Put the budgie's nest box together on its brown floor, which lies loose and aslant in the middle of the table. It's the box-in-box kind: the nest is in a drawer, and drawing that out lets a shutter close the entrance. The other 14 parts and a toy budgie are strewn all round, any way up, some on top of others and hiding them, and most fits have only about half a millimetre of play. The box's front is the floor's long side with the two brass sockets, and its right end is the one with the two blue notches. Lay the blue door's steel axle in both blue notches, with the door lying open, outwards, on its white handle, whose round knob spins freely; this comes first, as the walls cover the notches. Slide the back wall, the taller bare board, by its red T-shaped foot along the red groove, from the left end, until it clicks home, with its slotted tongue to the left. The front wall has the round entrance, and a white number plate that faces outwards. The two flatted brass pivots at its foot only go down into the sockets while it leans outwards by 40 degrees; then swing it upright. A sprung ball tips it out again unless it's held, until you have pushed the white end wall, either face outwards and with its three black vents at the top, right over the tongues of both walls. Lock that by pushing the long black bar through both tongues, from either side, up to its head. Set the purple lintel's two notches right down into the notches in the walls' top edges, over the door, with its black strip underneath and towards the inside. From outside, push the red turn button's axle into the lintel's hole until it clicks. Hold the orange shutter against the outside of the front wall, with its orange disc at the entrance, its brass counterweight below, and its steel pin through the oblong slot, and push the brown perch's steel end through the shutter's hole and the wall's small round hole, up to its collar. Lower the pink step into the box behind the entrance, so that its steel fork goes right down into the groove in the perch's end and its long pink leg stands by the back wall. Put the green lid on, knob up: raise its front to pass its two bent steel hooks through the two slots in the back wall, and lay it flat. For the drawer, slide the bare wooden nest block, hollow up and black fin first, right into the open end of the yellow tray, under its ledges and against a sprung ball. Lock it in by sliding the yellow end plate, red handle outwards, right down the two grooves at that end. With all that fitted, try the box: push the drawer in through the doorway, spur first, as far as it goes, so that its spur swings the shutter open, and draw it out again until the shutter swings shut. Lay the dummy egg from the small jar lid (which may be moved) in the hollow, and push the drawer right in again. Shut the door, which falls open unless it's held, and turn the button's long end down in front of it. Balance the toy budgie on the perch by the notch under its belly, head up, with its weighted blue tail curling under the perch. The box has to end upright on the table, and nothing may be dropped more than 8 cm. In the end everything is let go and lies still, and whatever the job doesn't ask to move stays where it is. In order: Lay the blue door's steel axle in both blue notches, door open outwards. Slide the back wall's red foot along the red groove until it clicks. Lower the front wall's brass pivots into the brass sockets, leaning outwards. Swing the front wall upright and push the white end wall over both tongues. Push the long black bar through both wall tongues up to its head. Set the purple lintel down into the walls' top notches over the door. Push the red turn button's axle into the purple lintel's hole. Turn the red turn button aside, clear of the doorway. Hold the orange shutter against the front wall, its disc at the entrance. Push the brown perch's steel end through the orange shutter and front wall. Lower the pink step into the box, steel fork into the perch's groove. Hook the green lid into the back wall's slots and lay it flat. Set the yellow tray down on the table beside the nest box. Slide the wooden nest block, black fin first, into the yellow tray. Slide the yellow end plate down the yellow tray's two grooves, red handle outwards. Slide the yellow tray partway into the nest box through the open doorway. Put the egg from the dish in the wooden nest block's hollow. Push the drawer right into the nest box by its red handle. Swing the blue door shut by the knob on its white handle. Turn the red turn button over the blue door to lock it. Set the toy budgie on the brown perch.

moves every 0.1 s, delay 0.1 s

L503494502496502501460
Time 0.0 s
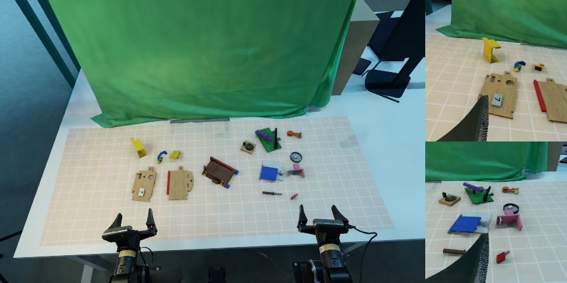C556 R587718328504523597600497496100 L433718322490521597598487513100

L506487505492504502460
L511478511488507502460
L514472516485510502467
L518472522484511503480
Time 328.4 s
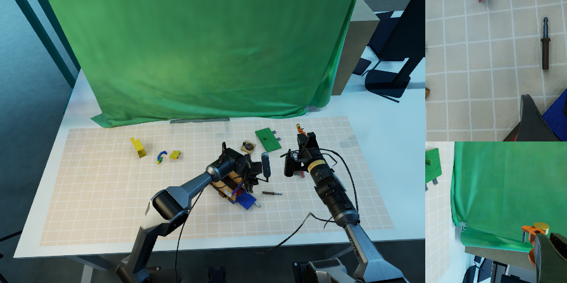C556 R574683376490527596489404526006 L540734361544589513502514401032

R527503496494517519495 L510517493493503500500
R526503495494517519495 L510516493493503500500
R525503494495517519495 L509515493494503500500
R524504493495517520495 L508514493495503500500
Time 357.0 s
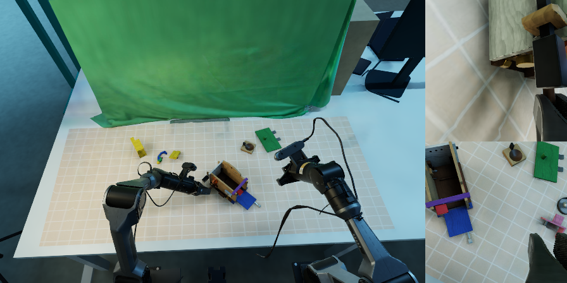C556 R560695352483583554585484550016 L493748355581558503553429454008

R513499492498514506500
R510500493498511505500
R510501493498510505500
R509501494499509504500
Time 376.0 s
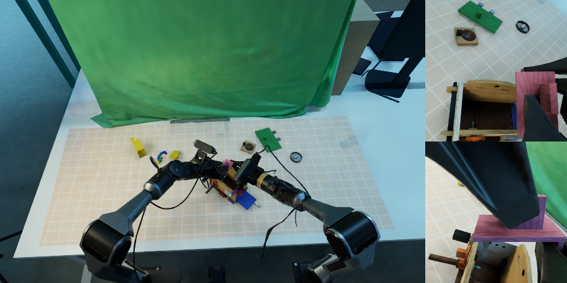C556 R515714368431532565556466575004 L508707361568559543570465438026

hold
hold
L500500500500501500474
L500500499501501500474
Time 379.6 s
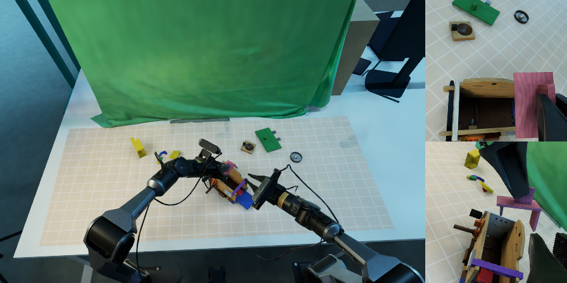C556 R529707347434534567554459574016 L510708361566565538568469434006

R501526469496499480500 L503508502500504511495
R502527468496498476500 L503508504500503511495
R504527470496497475500 L501509505500502512495
R505524475498497474500 L500508506501501511495
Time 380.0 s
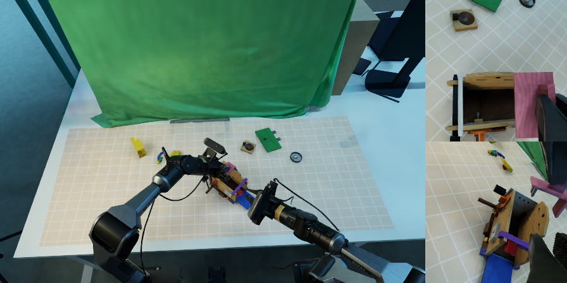C556 R528713336439549563541452577016 L510711361559573534569476432006

R504519479499497474500 L499507507501501510495
R500512485501497474500 L498506508501500509495
R498509489503497474500 L498506509502500509495
R492507494504496474500 L498506509502499509495
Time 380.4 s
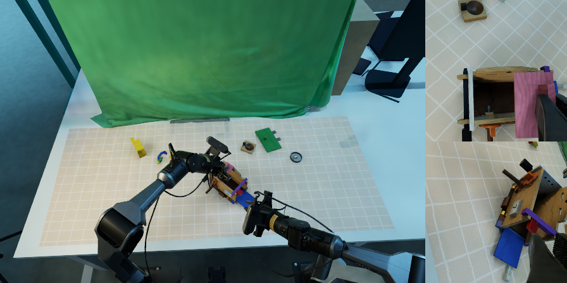C556 R528718329449562559525445579016 L509713362552579534571482432006

R488504498506496473500 L498506510502499509495
R481503502507496474500 L497507511503499509495
R476502504508496475500 L496507512503499510495
R472503506509497477500 L496510512503498509495
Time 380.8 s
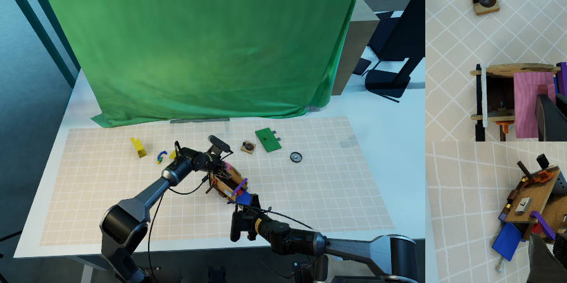C556 R522720326464571561503436577016 L508716365542584535574491433006

R471504506509497478500 L496513513503498508495
R470506507509498480500 L499510510503499505495
R470508508509498481500 L502505507502500503495
R469511508509498483500 L504499505
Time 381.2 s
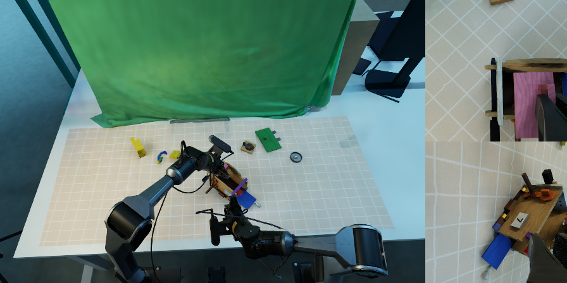C556 R510721327476572565486431571016 L505720368534587536576497435006

R469513508509497483500 L504498504
R468517509509498484500 L503498503
R468519509509498484500 L503499502
R479514507507499488500 L503499502
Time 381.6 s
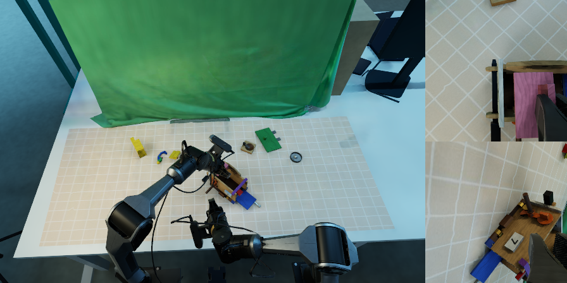C556 R499726328483570570475429565016 L506719368534586537576498435006

R481517508507499488500 L502499502
R480520510508499487500 L501499502
R481520510508499488500
R487523517507499489500
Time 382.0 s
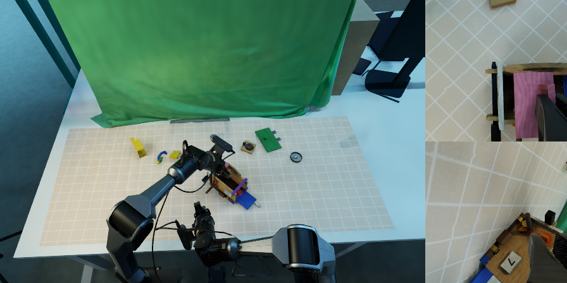C556 R489734330490566574464428559016 L506719368534586537575499434006

R493523523507500490500
R496523525507500491500
R502518528506501493500
R506512526504501496500
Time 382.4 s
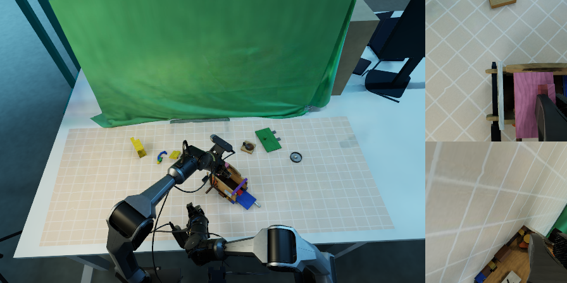C556 R486742334494563577456429555016 L506719368534586537575499434006

R506508523503501498500
R506506519
R506506514502501498500
R507506512502501498500
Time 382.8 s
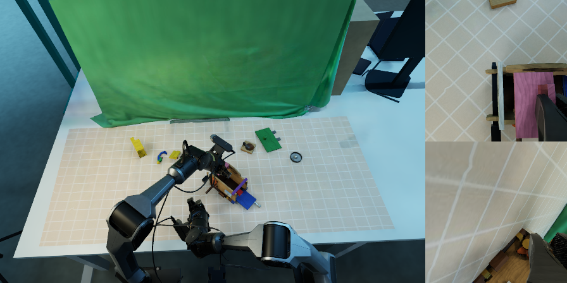C556 R486745340495562579456428553016 L506719368534586537575499434006

R508507511502501497500
R509507511501501497500
R509507511
R509506511
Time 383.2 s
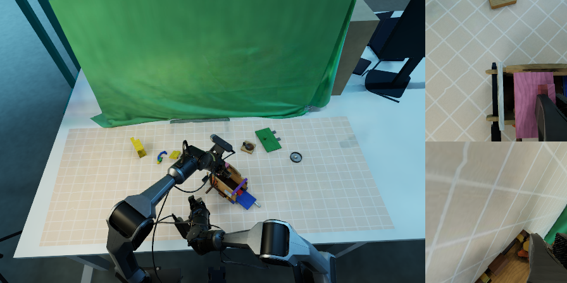C556 R487746343495561579456428553016 L506719369534586537575499434006

R508505509502501498500
R506504507
R505503505
R505503504
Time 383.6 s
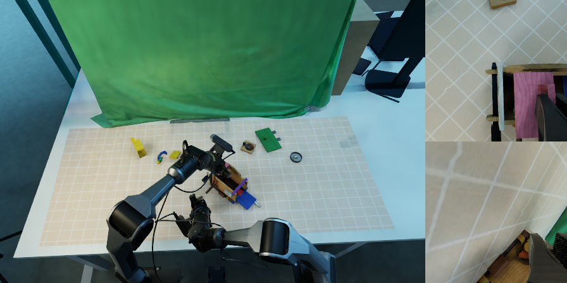C556 R487747345495561579456428553016 L506719369534586537575499434006

R506502504
R506502504
R505502503
R504501502
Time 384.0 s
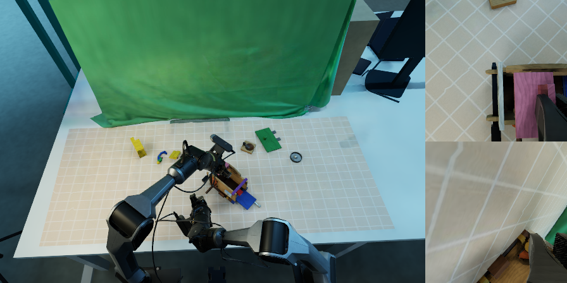C556 R488747345495561579456428553016 L506719369534586537575499434006

R503500502
R503499501
R502499501
hold
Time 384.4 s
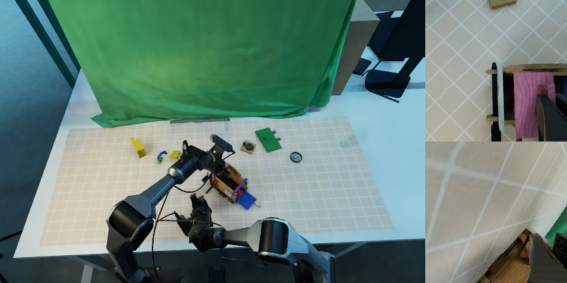C556 R488748346496561579455428553016 L506719369534586537575499434006

hold
hold
hold
R501502504500500500485 L500505501
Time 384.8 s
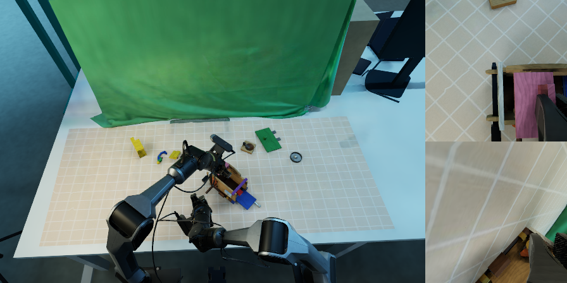C556 R489748346496560580455428553016 L506719369534586537575499434006

R503505509500500500485 L500509501
R504506512 L500512502
R502507511 L499515501
R500506507 L498513500
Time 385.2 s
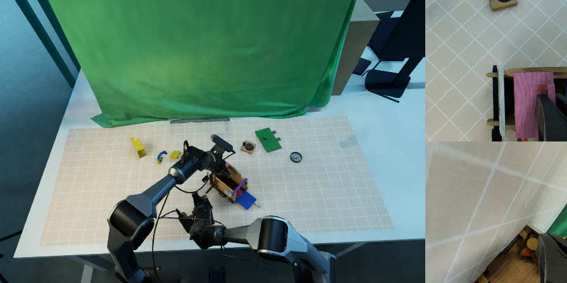C556 R490748349498560580455428552000 L507721370535586539576499434006

R499505505 L498513500
R499503503 L498512500
R499503503 L498511500
R500502503 L498512499
